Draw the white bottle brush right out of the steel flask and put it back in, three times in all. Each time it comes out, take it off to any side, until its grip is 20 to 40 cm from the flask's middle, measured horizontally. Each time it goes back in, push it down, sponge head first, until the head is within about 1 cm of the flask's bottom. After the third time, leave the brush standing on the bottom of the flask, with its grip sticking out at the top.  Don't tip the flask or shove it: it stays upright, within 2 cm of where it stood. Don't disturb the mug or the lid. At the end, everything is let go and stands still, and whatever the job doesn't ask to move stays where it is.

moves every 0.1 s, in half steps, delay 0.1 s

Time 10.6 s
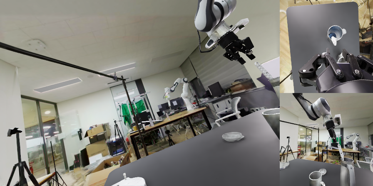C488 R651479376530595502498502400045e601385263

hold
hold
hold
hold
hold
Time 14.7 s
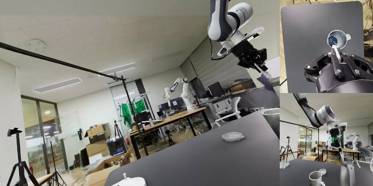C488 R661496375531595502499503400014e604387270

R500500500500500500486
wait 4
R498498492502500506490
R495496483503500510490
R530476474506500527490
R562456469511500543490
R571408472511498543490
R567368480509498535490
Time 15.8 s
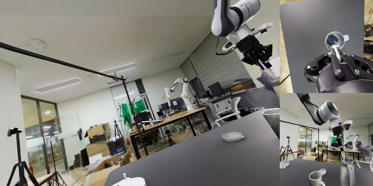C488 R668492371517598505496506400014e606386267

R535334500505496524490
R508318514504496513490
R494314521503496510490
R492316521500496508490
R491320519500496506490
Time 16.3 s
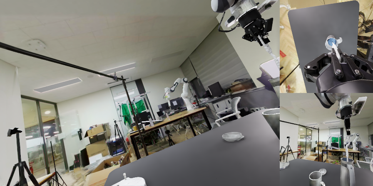C488 R674459369509599508495509401014e607385261

R491326519500496506490
R471358528498494507490
R448390535498494507490
R403438553497494505490
R366474568497496505490
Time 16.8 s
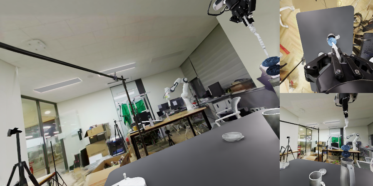C488 R669431370509599509497509401014e606384260

R335496577
R322502575
R320502569
R325500564
R340500559
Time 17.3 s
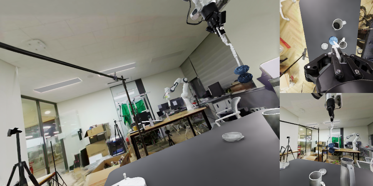C488 R636431383507599509498510400014e601384262

R352498558
R397500546
R434502537
R482502522
R512502513
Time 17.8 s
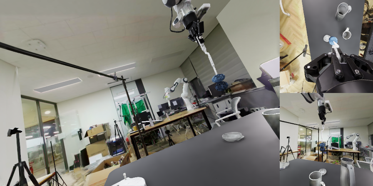C488 R616431389507599510498510401014e599385264

R565500493
R610500477
R653500462
R675500449
R679502441
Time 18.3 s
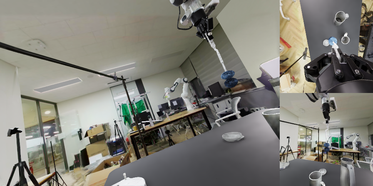C488 R637431384509599509495509401014e601385264

R674502441499494504490
R659504445499494504490
R647504453500494506490
R603506475502494506490
R565506495502494506490
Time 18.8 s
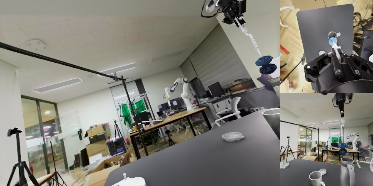C488 R671430370509599507494507400014e606385263

R527504515502494506490
R506502527502494506490
R499502530501494504490
R498502528501494504490
R497502526501494504490
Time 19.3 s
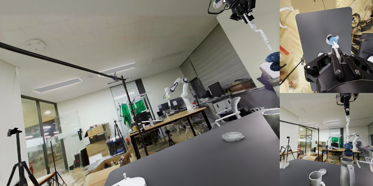C488 R674431369509599507495507400014e608385263

R497500524501494504490
R498500521
R498500513
R497500505
hold
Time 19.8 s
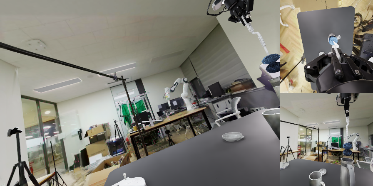C488 R674431372507599508497508400014e609386266

R497498497
R499498496
R499500496
hold
hold
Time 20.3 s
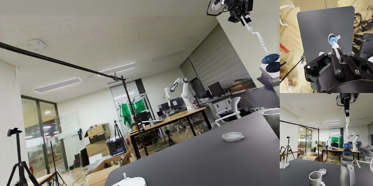C488 R674431372507599507497508400014e609387266

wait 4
R495514497
R493528496
R493580496
R493626498
R494668495
R493688492
R490696486
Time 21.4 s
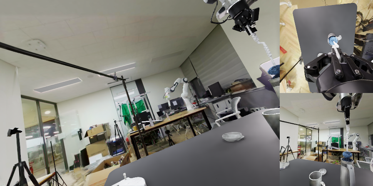C488 R674453373506600506498506400014e609386266

R485694486
R483686484
R483680484
R484636490
R488594495
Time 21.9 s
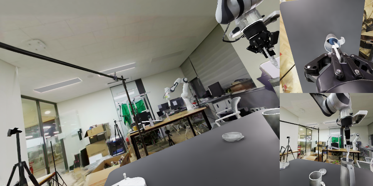C488 R673489370506600506497506400014e609387268

R490546501
R491516505
R492492507
R494478506
R493432504
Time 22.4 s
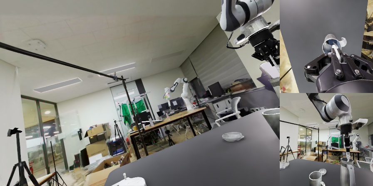C488 R673494369507600506497506400014e609388269

R493388504
R493342504
R495314504
R497302503
R501304502
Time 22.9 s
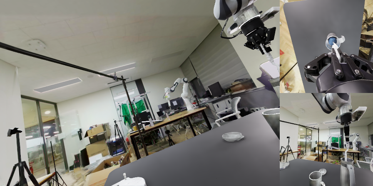C488 R672469371505600508498509400014e608386264

R502310501
R504316501
R490348507496502495490
R474374516496502495490
R428424532496504495490
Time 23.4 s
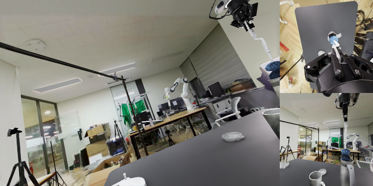C488 R669436371504599510499510400014e606385261

R389462548496504495490
R355488561496504495490
R339498562496504493490
R334498559496506493490
R335496555498506492490
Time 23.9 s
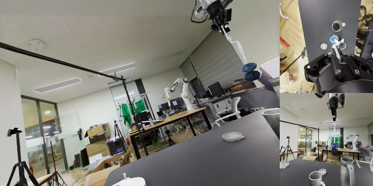C488 R641432381504600509500509400014e603385263

R349496552498506494490
R361496551498506494490
R406496541498506494490
R445496531500506492490
R495496518500506492490
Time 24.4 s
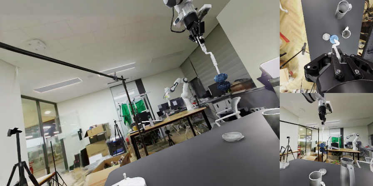C488 R614432389503600508500508400014e599385265

R527496506500508494490
R580496488500506494490
R625496472500506494490
R666496456500504494490
R689496442
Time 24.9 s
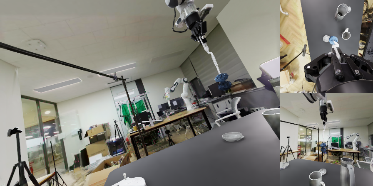C488 R627431387505600508497508400014e600386266

R693496433
R688498432
R673500437
R658500443
R614502463
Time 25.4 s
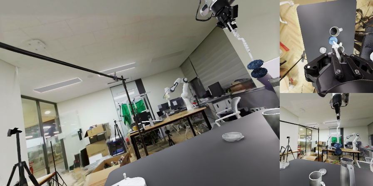C488 R663431374507600507496507400014e606385264

R576502483
R539502503
R517500516
R510500520
R510498518
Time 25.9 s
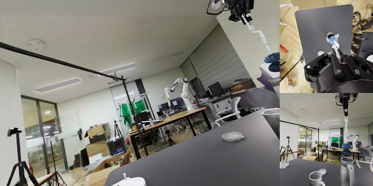C488 R672431369506600507496507400014e608385263

R510498518
R510498518
R508498514
R505500509
R504500505
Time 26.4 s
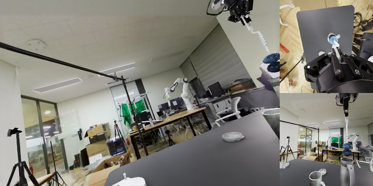C488 R673431371507599508497508400014e608386264

hold
hold
hold
hold
R494514500
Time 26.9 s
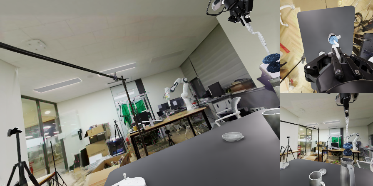C488 R673431372507599508497509400014e608386265

R488528502
R487580500
R489630497
R489674491
R488694483
R485702477
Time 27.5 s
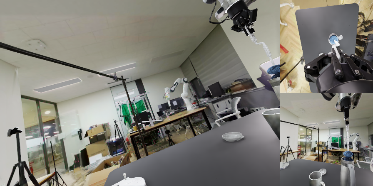C488 R673453375507599508498508400014e608386265

R484700476
R481692472
R479686471
R480640475
R481596479
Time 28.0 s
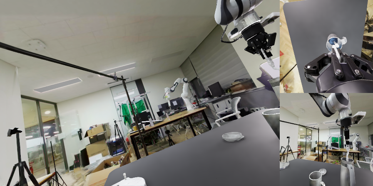C488 R673489372507599508498508400014e609387268

R483546484
R486516488
R486490488
R486480488
R486434488
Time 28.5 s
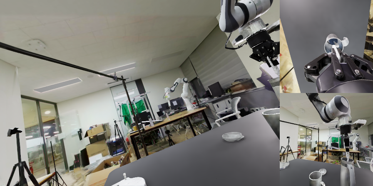C488 R672494372507599508498508400014e610388269

R485390486
R485344486
R487316485
R489304485
R491306484
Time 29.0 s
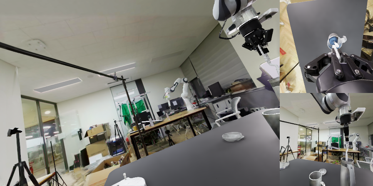C488 R672469373506599511498511401014e608386264

R493314485494502500490
R496322487493502498490
R481352493493502498490
R465380500493502498490
R418428519493504498490
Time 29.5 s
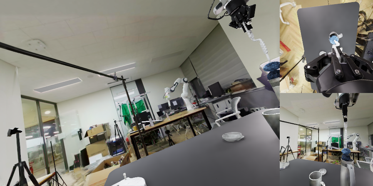C488 R669435373506599511499511401014e606385262

R381466534493504498490
R345492547493506498490
R329504548491506497490
R327504544493506496490
R331502541492506494490
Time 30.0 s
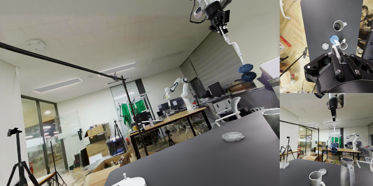C488 R640431383504599511499511401014e603385263

R345500539494506494490
R359500537494506494490
R401500526494506494490
R442500516494508494490
R492500500496508493490
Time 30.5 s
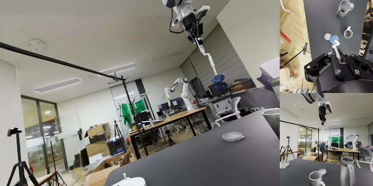C488 R612431391504599510500510401014e599386266

R524498490496508493490
R577498470496506493490
R622498454496506495490
R663498438496504495490
R684498425496502495490
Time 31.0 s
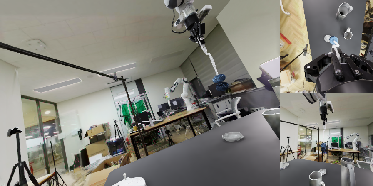C488 R626431390505599510497510401014e601386267

R686500416
R681502414
R665502418
R651504427
R607504446
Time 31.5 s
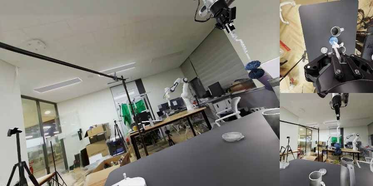C488 R663431376507599508497509400014e606386265

R567504467
R528504487
R506504498
hold
hold
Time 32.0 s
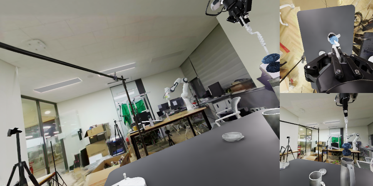C488 R672431372507599508497508400014e608386264

R500514506
R500528513
R500580513
R499628509
R496672501
R493694492
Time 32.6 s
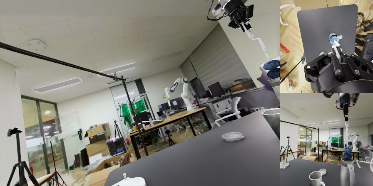C488 R673445376507599509497509400014e609386266

R490702486
R487700483
R473692481502500493490
R458684479504500486490
R436640474505500475490
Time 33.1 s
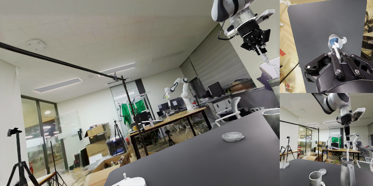C488 R673482376509599509498510400014e609387268

R419600468505502467490
R426550468504500472490
R436514469506500479490
R461496468505502488490
R477494467504502493490
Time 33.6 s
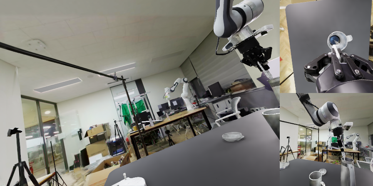C488 R663495376523597511500512401014e606387267

R487496471
R488498474
R489498476
R489498476
R489498478
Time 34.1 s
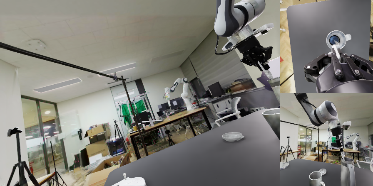C488 R663495374525596512500513401014e606386265

R491498484
R493498490
R497500497
hold
R505500503
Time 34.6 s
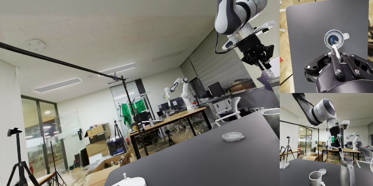C488 R661495371525596512500513401014e605385262

R506500505
R506500505
R504500505
R504500505
R504500505
R504500505
R504500505
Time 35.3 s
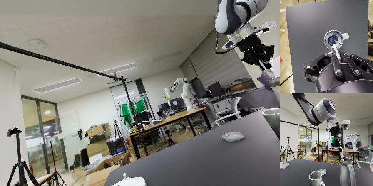C488 R661495371525596512499513401014e605385262

R502500506500500500540
R502500506500500500540
R497484503498500501540
R491468499498500501540
R483434491498500501540
